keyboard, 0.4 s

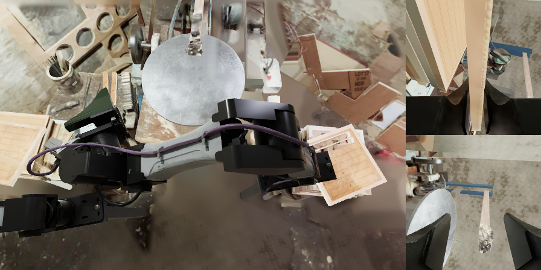R -219 557 244, -43 20 88, -2 -98 21, 73. L -715 878 125, 3 30 95, 2 -95 30, 15. Camera 716, 0 96 29, 100 0 0

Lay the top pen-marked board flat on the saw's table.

R> x1 L> d40 r69 w33 i3 e2 x15
